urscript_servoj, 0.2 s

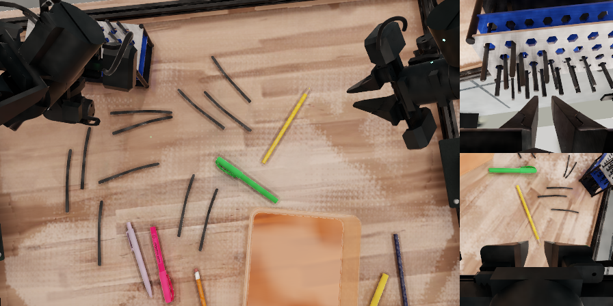R joints -44 60 33 -28 -22 107, 138 -227 119, 11 63 -77, 79 41 45, 22. L joints 37 90 64 -36 -29 145, 263 185 156, 63 -9 -77, 26 96 10, 11. Camera 5 -8 699, 11 -1 -99, -11 -99 0
servoj([-0.7692, 1.0491, 0.5735, -0.4911, -0.3871, 1.8739]) # right
rq_move(183) # right
servoj([0.6488, 1.5757, 1.1248, -0.6322, -0.5058, 2.5314]) # left
rq_move(219) # left

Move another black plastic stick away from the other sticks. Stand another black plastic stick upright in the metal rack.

servoj([-0.6111, 1.3789, 0.8320, -0.5461, -0.2740, 1.5629]) # right
rq_move(184) # right
servoj([0.6606, 1.4652, 1.0417, -0.5772, -0.3221, 2.2434]) # left
rq_move(184) # left
